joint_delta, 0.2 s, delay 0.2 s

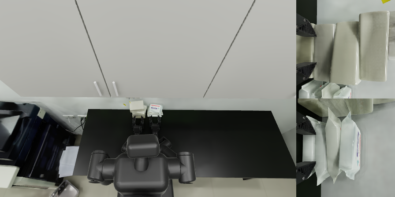R joints -11 -15 48 -69 -24 -18 -38, 533 -94 26, 98 1 -20, 1 -100 0, 56. L joints 1 2 -29 -73 3 -16 27, 517 66 49, 99 0 -12, 0 -100 1, 54. Camera -133 -37 1405, 53 1 -85, 1 -100 0

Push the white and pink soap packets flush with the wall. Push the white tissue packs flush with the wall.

R485503510513487494499499 L457535442522556494540501
